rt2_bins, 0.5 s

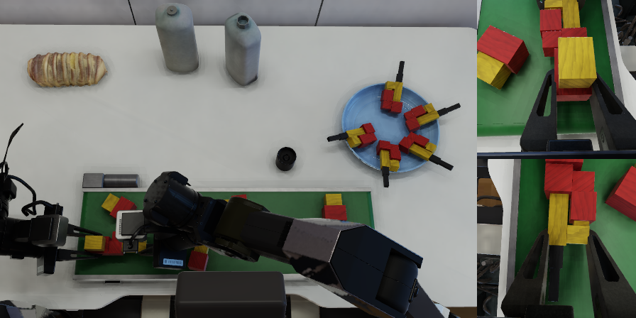R 148 145 68, -3 67 -74, 100 4 -1, 32. L 142 232 66, 0 -83 -55, -100 1 -1, 28. Camera 1 2 865, 35 -2 -94, 0 -100 2

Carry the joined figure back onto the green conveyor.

0 128 128 118 128 128 128 255 128 128 118 128 128 128 255
